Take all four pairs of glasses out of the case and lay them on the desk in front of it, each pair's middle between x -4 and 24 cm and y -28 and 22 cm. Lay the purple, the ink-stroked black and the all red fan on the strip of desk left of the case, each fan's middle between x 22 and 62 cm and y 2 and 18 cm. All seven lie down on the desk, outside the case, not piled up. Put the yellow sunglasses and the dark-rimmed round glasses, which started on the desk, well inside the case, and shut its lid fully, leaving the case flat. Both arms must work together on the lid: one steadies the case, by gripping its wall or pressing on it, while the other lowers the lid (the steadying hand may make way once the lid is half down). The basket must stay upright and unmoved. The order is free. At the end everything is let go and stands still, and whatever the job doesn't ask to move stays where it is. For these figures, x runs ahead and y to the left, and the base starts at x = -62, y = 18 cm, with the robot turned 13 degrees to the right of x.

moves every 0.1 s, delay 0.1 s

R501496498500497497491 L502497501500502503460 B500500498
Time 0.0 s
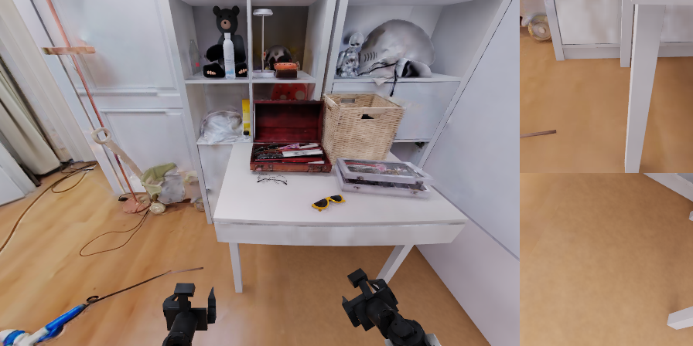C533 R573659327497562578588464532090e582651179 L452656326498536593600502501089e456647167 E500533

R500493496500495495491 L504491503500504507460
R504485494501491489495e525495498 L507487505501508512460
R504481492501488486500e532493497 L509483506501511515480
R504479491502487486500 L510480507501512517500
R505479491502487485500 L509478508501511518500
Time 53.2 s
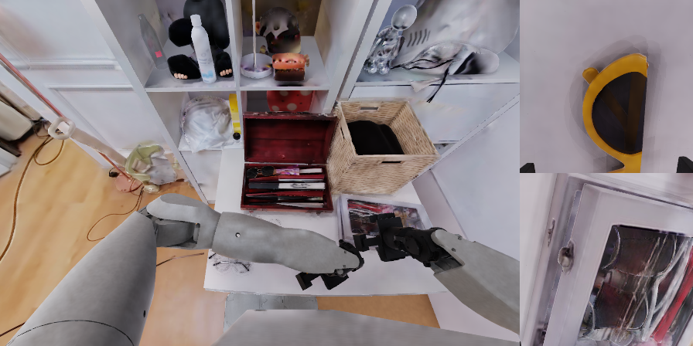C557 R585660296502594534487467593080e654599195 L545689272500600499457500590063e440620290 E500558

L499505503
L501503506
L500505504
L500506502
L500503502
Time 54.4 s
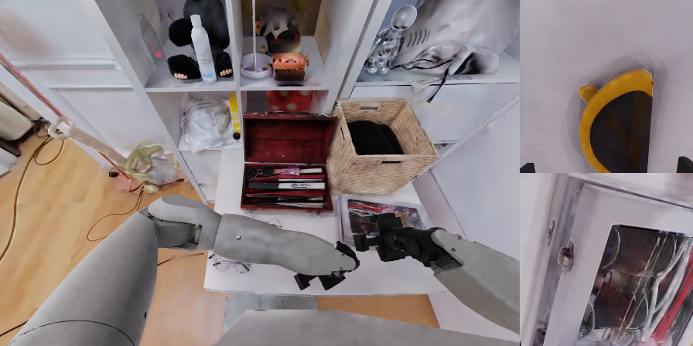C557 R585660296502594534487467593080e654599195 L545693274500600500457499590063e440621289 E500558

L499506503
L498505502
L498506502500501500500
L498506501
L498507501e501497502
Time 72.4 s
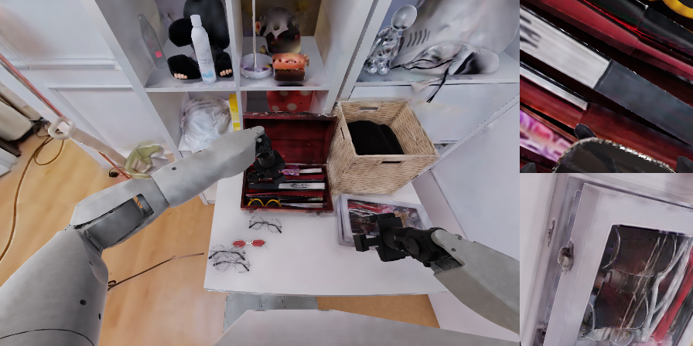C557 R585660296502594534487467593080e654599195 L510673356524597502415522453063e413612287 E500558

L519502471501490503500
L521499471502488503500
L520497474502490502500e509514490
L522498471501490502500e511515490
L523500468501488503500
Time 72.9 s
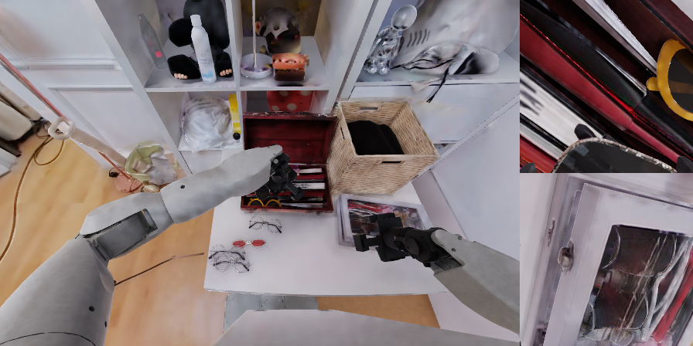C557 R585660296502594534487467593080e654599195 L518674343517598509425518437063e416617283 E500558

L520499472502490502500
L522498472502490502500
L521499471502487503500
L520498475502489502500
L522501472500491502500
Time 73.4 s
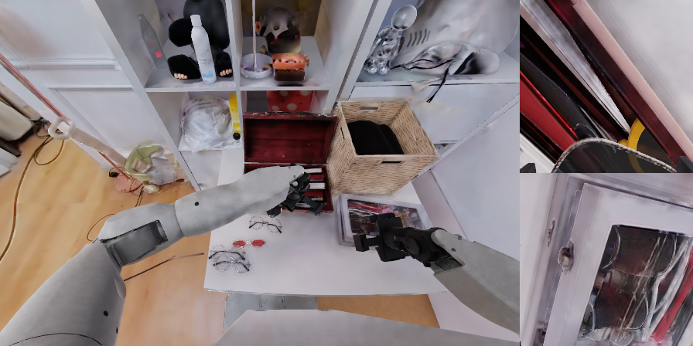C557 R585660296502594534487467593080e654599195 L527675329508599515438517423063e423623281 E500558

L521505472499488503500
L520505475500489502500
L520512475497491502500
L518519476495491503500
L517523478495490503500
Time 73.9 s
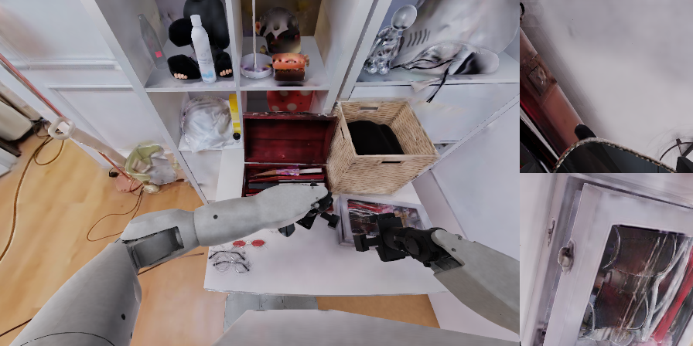C557 R585660296502594534487467593080e654599195 L536680317500599512453510412063e432628279 E500558

L514526483495493502500
L509525488494496501500e517516482
L505522493495497501500e513515482
L503516494497498500500
L502514495497499500500
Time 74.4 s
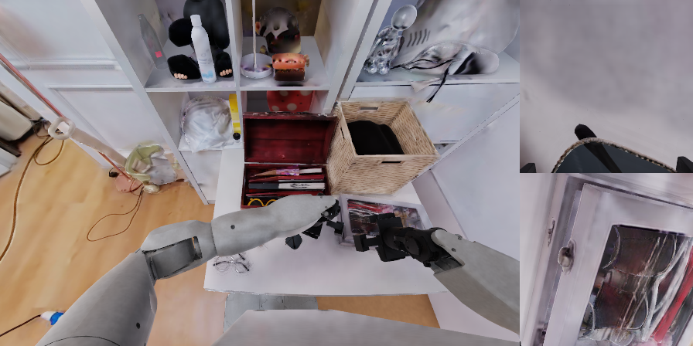C557 R585660296502594534487467593080e654599195 L539691311496600503461502408063e439633274 E500558

L501511499
L502509501
L502507500499500500500
L502506499e506507489
L502506500e506508488
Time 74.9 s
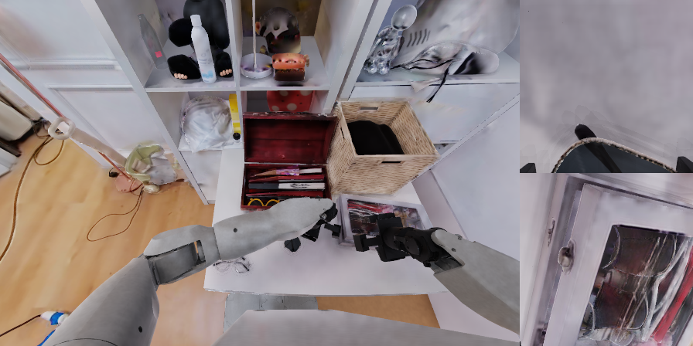C557 R585660296502594534487467593080e654599195 L539696311496600502462500408063e441635271 E500558

L502507497
L501507496
L501504500
L501502501500501499514
L502500500500501499512e503503495
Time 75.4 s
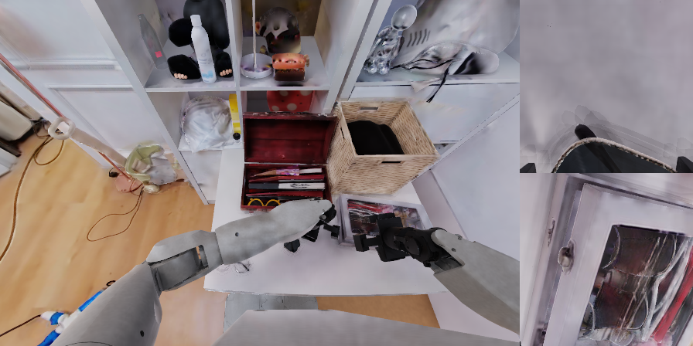C557 R585660296502594534487467593080e654599195 L539699311496600501461500408066e442637268 E500558

L501499499500500500508e503502495
L501499498
L502499499
hold
hold
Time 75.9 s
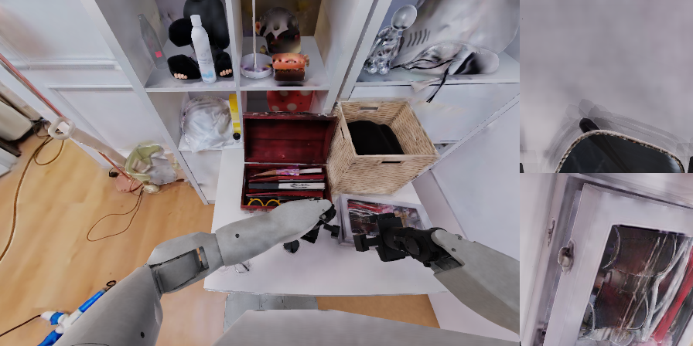C557 R585660296502594534487467593080e654599195 L540699311496600501461500408074e442638267 E500558

hold
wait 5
L500493500
L500487500502500500500
L498472501505500499500
L498458500507501499500
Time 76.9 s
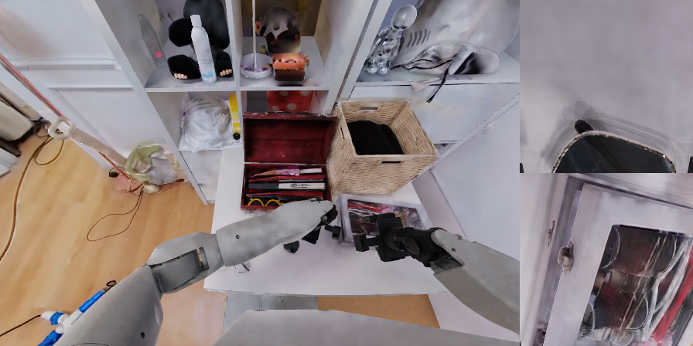C557 R585660296502594534487467593080e654599195 L540695309496600503461501408074e440637267 E500558

L485462498505503499495e478493504
L474472496504505499495e471495496
L469483490502505500494
L466496481499506502500
L465498483498507501500
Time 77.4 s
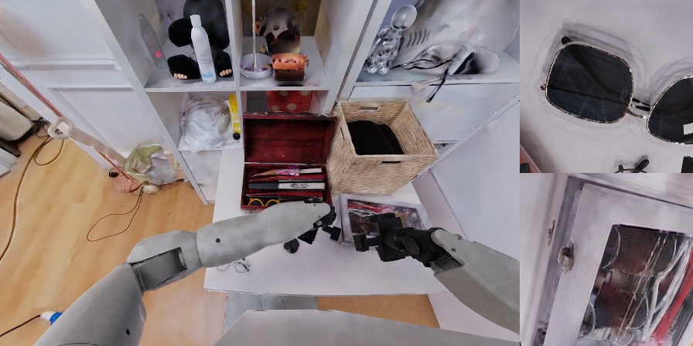C557 R585660296502594534487467593080e654599195 L531682306498600510454508411066e429635267 E500558

L464498483498507500500
L463499482498506500500
L463499483498506501500
L464498483498507501500
L465498484499507500500
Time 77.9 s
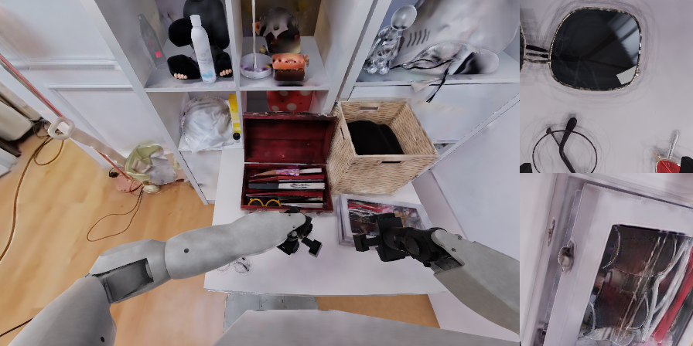C557 R585660296502594534487467593080e654599195 L514681298498600507443505418066e412631261 E500558

L464498482499507500500
L463499481498506501500
L463498482498506501500
L464498483498507500500e462477490
L464498482498507500500e462474491
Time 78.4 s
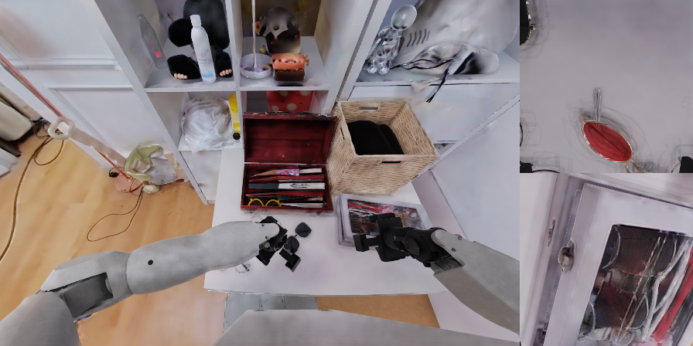C557 R585660296502594534487467593080e654599195 L498681289500600505434503425066e395625254 E500558

L462498483498507501500
L463495488500506501500
L464496485499506501500
L478497490499504500500
L483507490498503500500
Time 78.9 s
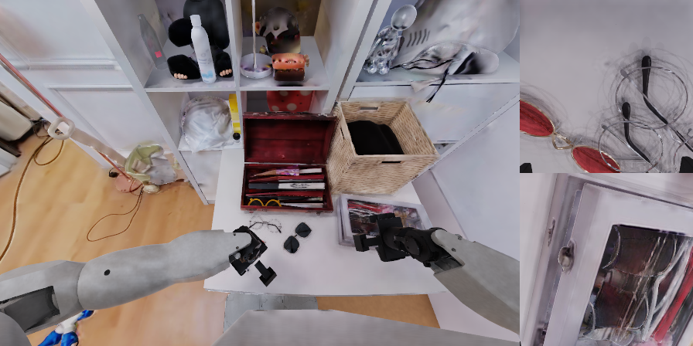C557 R585660296502594534487467593080e654599195 L481680282499600503426501432066e381615248 E500558

L487512491498503500500
L485514489497503501500e489489494
L488514494e493493497
L494511500
L499508505
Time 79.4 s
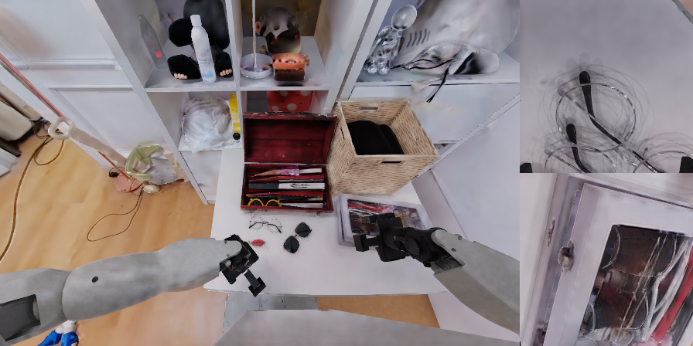C557 R585660296502594534487467593080e654599195 L477687278499600500424499435066e377612245 E500558

L501507501
L501504501
L501504499
L500506500
L500507500
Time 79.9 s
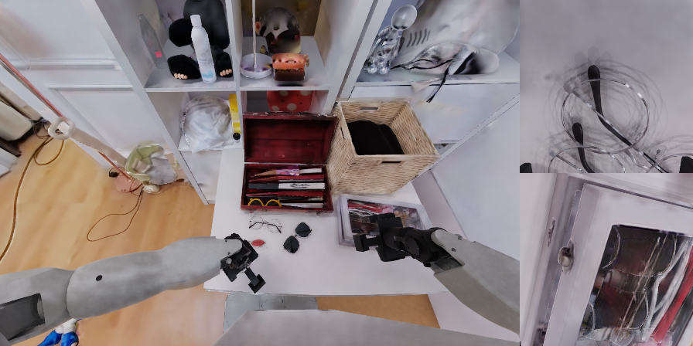C557 R585660296502594534487467593080e654599195 L477690279499600501424500435066e378613245 E500558

L501506499
L501502499
hold
hold
hold
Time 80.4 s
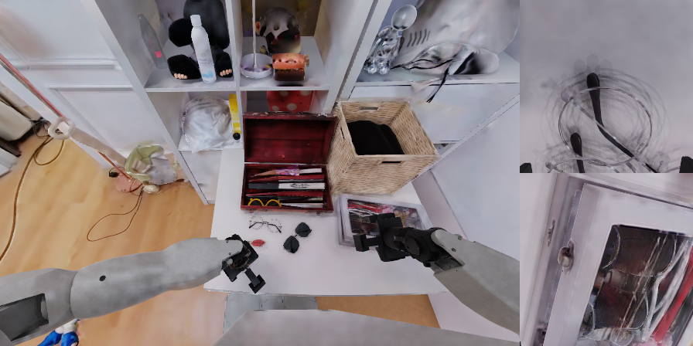C557 R585660296502594534487467593080e654599195 L477691279499600500424499435066e378614244 E500558

L500504500
L500510499
L500516498
L501518497
L501513499
L500508499
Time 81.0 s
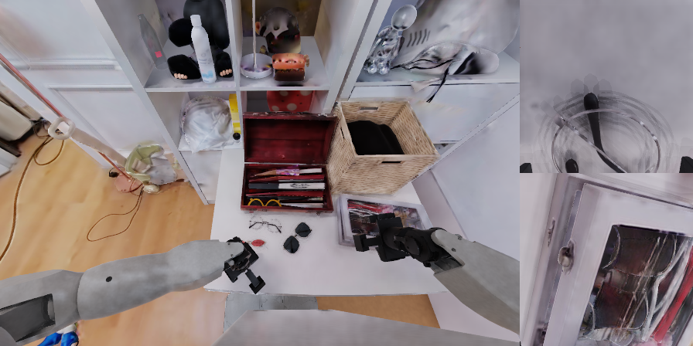C557 R585660296502594534487467593080e654599195 L478698279499600500424499435066e379615244 E500558

L500505500
L500504500
L500502499
hold
L500500500499500500495
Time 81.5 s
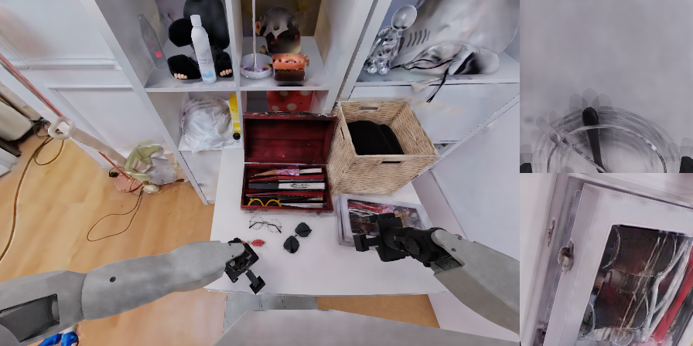C557 R585660296502594534487467593080e654599195 L478700279499600500424499435066e380616243 E500558

L500500500499500500495
L500499500500500500492
L500499499500500500492
L500499500500500500492
L500499500500500500492
